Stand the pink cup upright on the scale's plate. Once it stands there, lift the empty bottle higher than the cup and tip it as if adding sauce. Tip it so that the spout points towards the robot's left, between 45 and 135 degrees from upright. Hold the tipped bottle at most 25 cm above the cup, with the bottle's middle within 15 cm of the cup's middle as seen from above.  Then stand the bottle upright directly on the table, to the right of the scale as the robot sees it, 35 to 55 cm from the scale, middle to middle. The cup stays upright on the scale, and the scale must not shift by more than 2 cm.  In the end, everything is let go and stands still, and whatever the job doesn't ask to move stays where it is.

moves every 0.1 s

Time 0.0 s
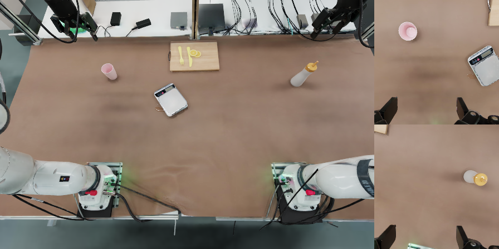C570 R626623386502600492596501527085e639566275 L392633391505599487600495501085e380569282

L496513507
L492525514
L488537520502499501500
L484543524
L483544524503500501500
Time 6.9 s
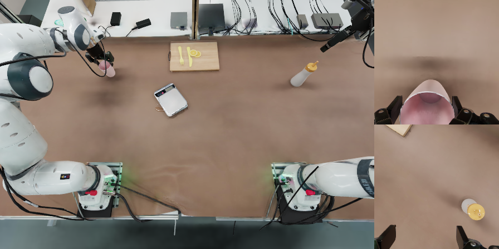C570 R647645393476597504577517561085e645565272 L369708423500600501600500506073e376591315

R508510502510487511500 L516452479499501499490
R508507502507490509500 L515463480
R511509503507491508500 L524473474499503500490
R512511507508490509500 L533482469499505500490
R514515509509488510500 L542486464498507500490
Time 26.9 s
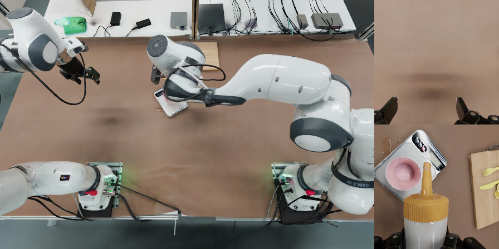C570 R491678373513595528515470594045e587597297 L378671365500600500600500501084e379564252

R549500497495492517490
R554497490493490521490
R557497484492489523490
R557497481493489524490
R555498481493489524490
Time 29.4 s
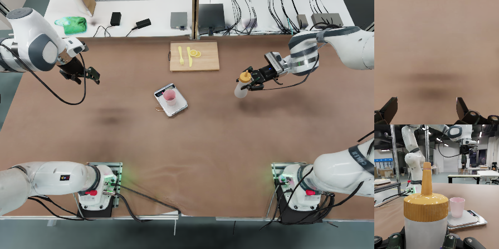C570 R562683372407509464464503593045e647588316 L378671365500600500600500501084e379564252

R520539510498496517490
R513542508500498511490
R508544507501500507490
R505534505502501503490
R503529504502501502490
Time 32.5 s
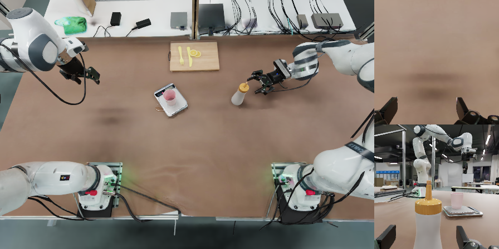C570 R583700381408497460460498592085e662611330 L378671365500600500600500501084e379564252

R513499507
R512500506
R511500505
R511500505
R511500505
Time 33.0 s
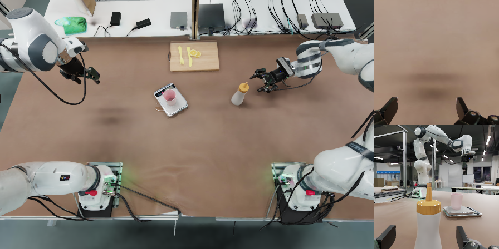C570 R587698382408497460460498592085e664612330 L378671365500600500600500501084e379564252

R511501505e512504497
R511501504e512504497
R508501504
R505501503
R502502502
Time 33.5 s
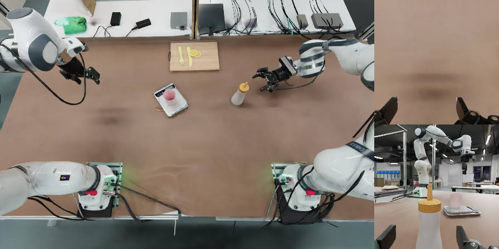C570 R590698383408498460460498592085e666613330 L378671365500600500600500501084e379564252

R500502501
R500502501
R500502501
R500502501
R501502502
R501502502
R500502502
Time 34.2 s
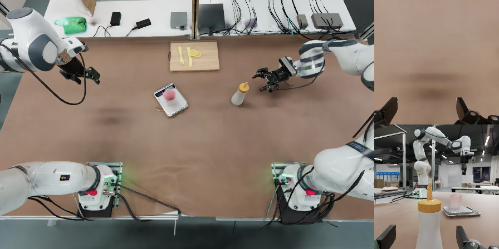C570 R590698383408496460460499592085e666613330 L378671365500600500600500501084e379564252

hold
hold
hold
hold
hold
hold
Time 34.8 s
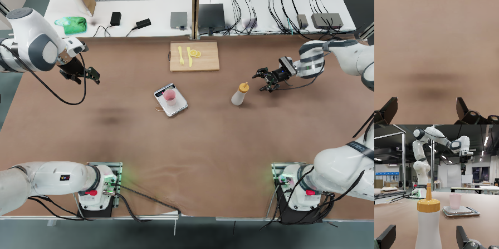C570 R590698384408496461461499592085e667614330 L378671365500600500600500501084e379564252

hold
hold
hold
hold
hold
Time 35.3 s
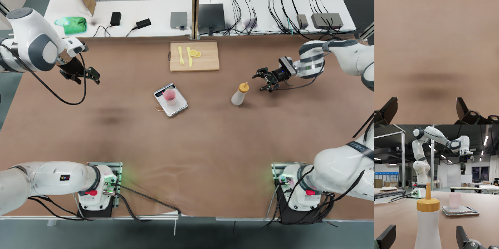C570 R590699384408497461461499592085e667614330 L378671365500600500600500501084e379564252

hold
hold
hold
hold
hold
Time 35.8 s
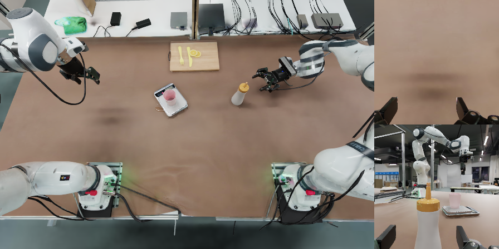C570 R590699384408497461461499592085e667614330 L378671365500600500600500501084e379564252

hold
hold
hold
hold
hold
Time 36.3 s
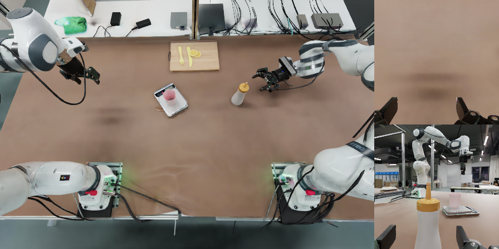C570 R590699384408497461461499592085e667614330 L378671365500600500600500501084e379564252

done
